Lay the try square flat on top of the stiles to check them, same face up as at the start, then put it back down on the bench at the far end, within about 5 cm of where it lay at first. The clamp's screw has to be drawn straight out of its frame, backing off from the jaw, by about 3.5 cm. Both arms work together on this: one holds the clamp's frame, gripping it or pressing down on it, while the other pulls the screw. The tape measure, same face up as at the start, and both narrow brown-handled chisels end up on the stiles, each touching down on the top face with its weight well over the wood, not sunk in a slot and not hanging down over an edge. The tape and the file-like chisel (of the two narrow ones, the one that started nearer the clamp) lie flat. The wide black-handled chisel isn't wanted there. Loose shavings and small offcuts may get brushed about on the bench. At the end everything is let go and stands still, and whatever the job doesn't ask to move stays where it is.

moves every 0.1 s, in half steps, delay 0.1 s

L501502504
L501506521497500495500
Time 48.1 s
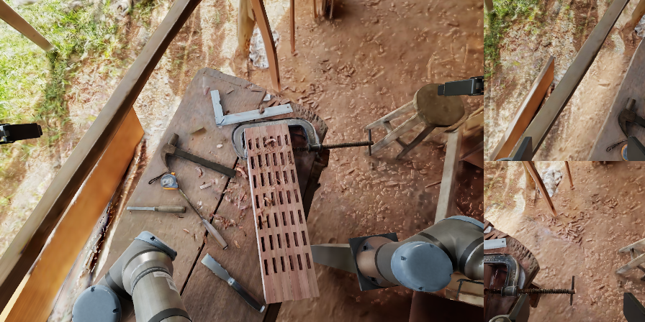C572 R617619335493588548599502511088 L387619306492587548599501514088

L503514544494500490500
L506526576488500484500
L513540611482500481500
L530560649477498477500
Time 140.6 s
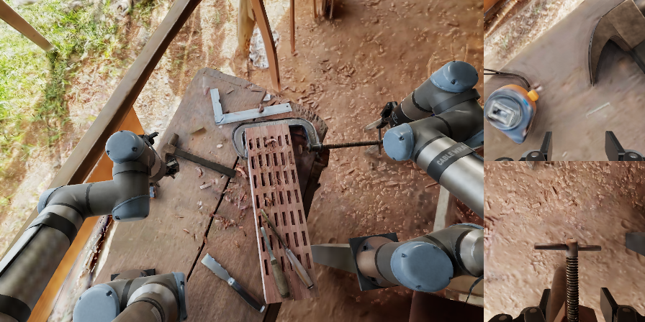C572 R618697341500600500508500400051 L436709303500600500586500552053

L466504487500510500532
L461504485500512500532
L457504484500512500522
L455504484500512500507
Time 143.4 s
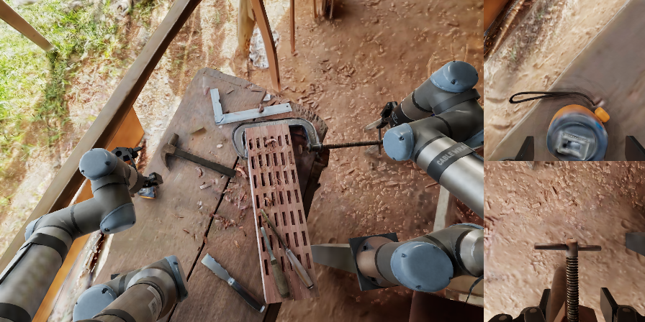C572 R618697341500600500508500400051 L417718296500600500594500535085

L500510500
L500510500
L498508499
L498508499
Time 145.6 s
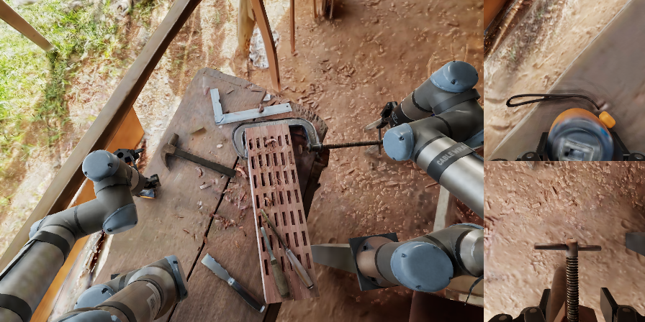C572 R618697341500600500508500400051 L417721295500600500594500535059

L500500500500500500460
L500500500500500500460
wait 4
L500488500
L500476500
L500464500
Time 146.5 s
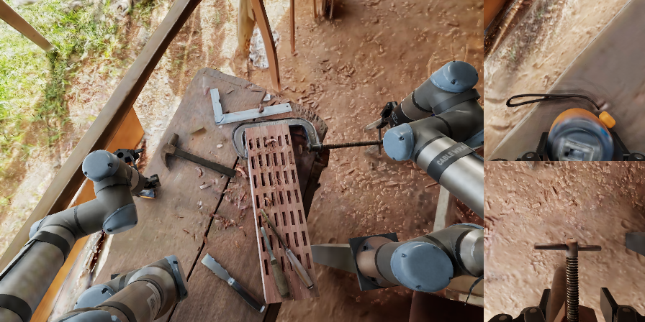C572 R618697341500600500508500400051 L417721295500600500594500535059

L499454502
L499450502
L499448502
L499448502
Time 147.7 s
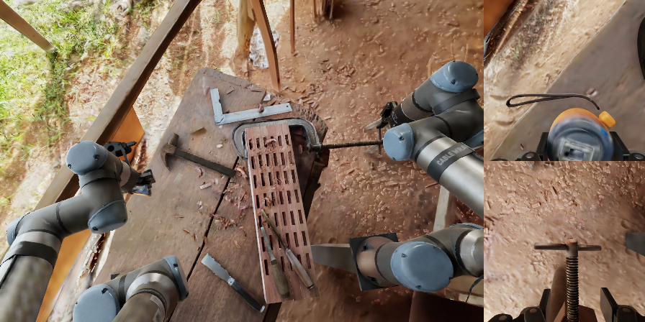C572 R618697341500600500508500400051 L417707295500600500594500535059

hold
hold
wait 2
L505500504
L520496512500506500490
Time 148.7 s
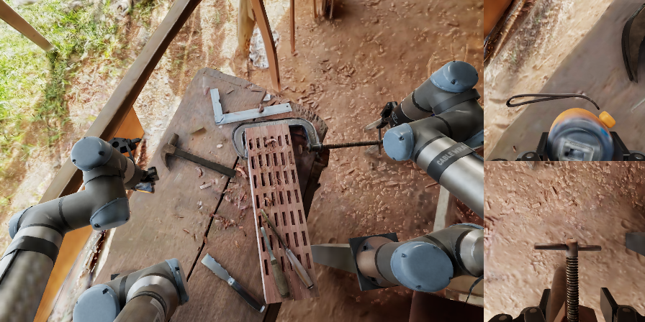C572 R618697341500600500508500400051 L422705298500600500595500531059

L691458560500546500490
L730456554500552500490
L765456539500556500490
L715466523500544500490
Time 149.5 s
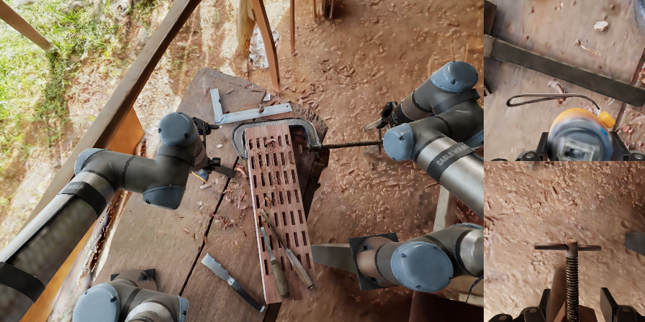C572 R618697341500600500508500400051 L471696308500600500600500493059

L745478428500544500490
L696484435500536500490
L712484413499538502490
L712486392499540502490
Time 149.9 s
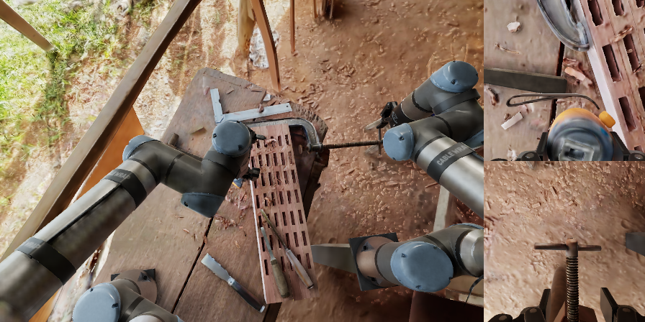C572 R618697341500600500508500400051 L498693301500600501597500476059

L714486376499540502490
L702488366500538500490
L670490376500532500490
L627494400500524500490
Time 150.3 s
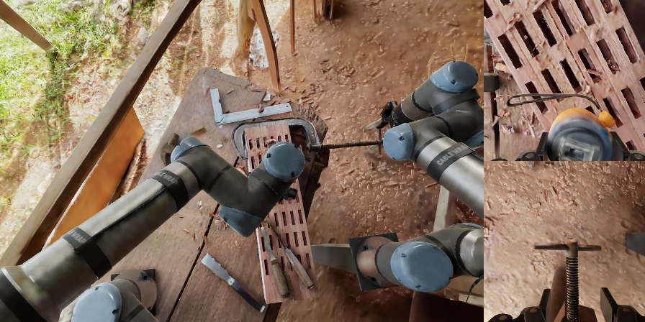C572 R618697341500600500508500400051 L523692288500600500592500461059

L580496433498516499490
L546498459498510499490
L522500479
L511500491
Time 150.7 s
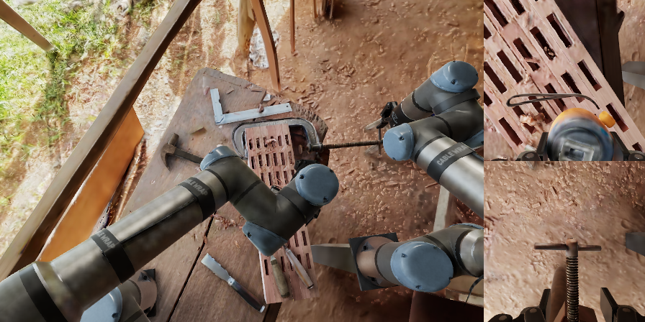C572 R618697341500600500508500400051 L535691279500600500589500454059

L505500495
hold
hold
hold
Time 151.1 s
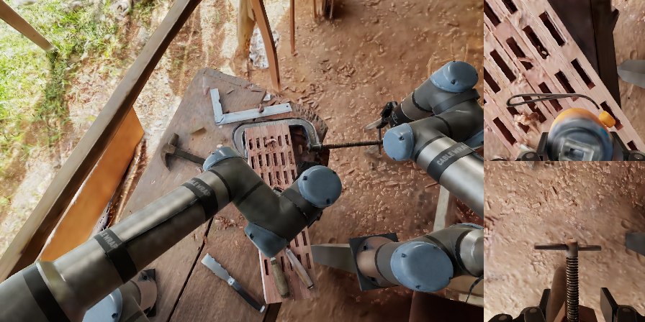C572 R618697341500600500508500400051 L536691278500600500588500453059

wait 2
L500508500
L500516500
L500522500
L498528499
L498528499
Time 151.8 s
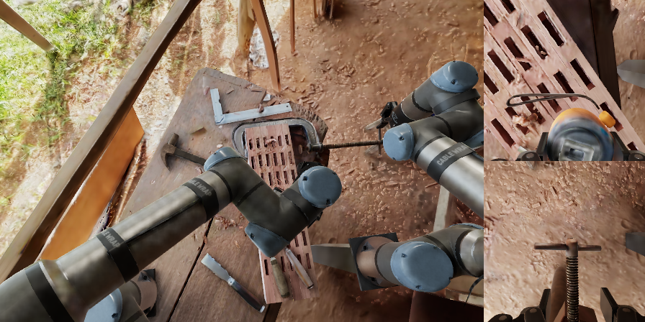C572 R618697341500600500508500400051 L537692278500600500588500453059

L500526500
L500522500
L500520500
L500520500
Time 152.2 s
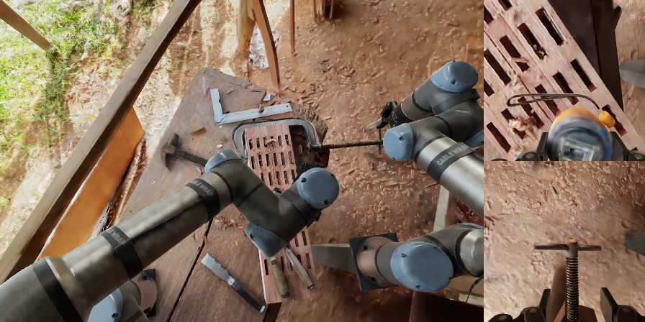C572 R618697341500600500508500400051 L537695278500600500588500453059

L498518499
L498518499
L498516499
L500514500
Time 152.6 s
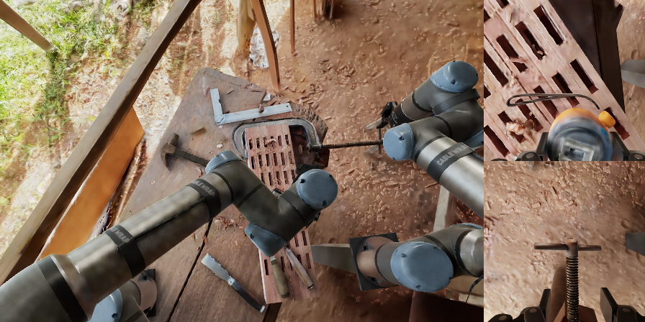C572 R618697341500600500508500400051 L537697278500600500588500453059

L500514500
L500512500
L498512499
L498510499
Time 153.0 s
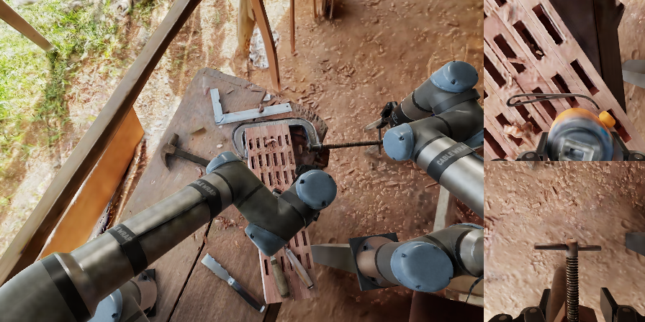C572 R618697341500600500508500400051 L537699278500600500588500453059

L498510499
L498510499
L500510500
L500510500
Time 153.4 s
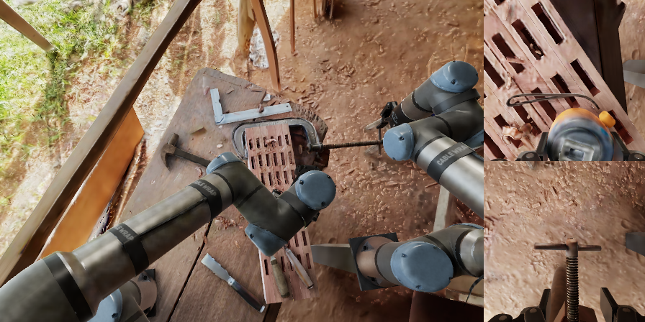C572 R618697341500600500508500400051 L537700278500600500588500453059

L500510500
L498510499
L498510499
L499510498
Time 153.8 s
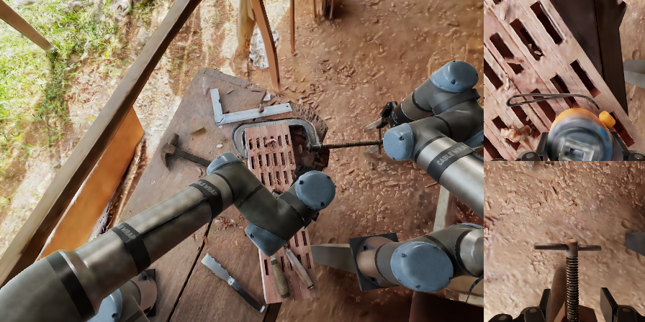C572 R618697341500600500508500400051 L537701278500600500588500453059

L498508499
L498506499
hold
hold
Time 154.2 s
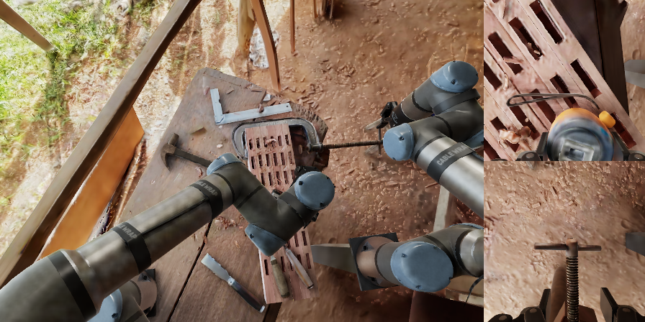C572 R618697341500600500508500400051 L537701278500600500588500453059

hold
L500500500500500500526
L500500500500500500526
L500500500500500500526
L500498500500500500526
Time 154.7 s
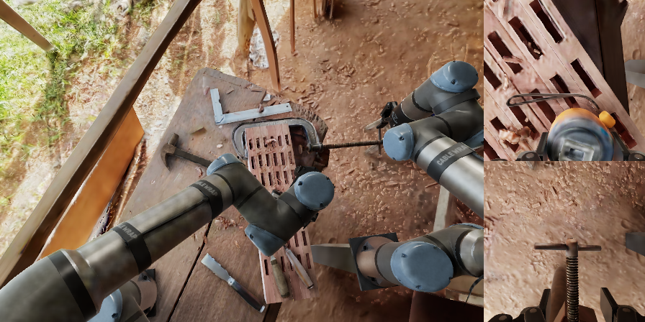C572 R618697341500600500508500400051 L537702278500600500588500453059

L500486500500500500526
L500474500500500500510
L500464500
L502454501
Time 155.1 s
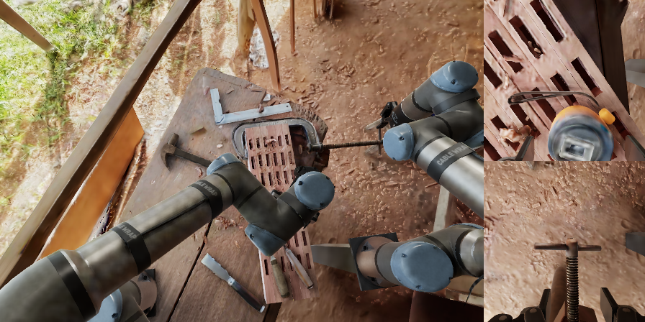C572 R618697341500600500508500400051 L537701278500600499588500453085

L502450501
L502450501
L502450501
L502448501
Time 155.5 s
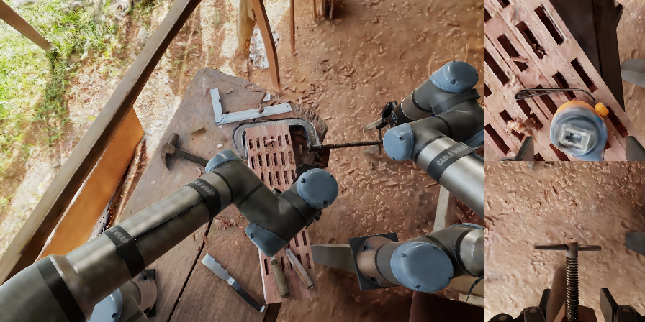C572 R618697341500600500508500400051 L537696278500600500588500453085

L500448500
L500446500
L500446500
L502448501
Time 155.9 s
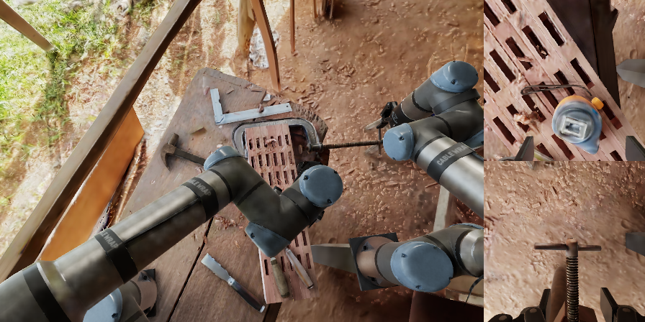C572 R618697341500600500508500400051 L537690278500600500588500453085

L502460501
L502472501
L502482501
L500488500
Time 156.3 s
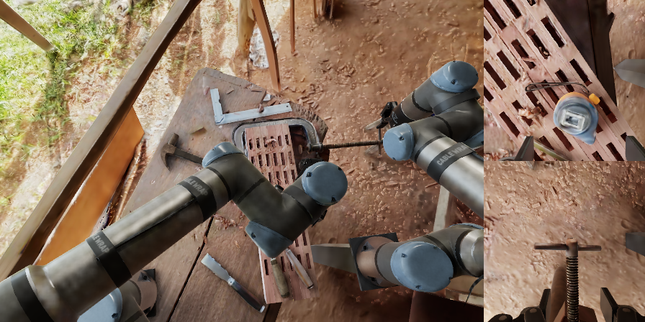C572 R618697341500600500508500400051 L537685278500600500588500453085

L500494500
hold
hold
hold
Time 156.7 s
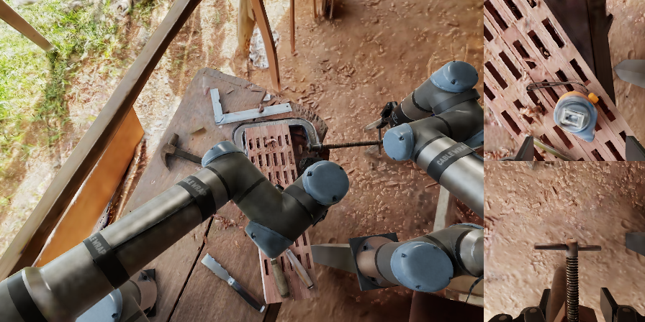C572 R618697341500600500508500400051 L537684278500600500588500453085

hold
hold
hold
hold
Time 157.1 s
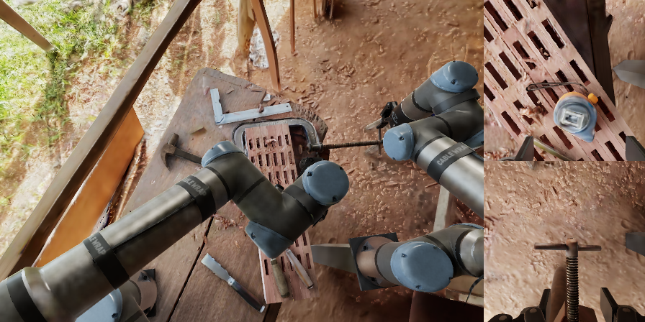C572 R618697341500600500508500400051 L537684278500600500588500453085

hold
hold
hold
hold
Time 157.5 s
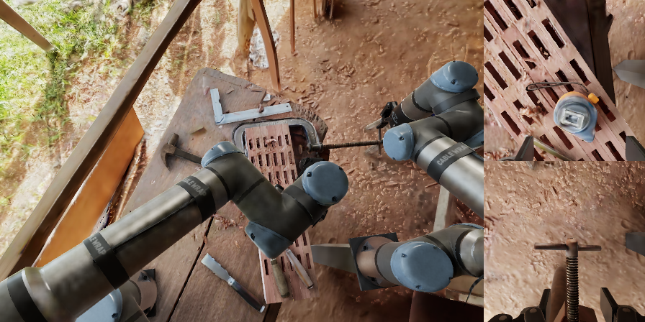C572 R618697341500600500508500400051 L537684278500600500588500453085

hold
hold
hold
hold
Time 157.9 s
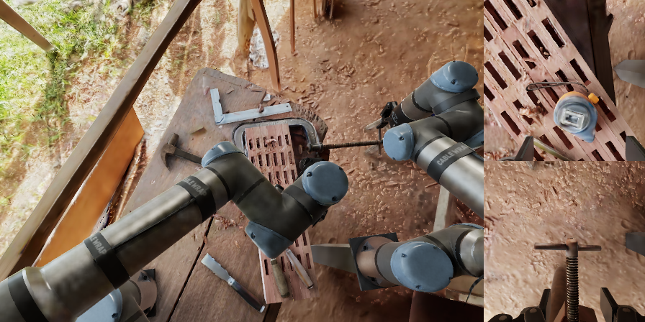C572 R618697341500600500508500400051 L537684278500600500588500453085

done
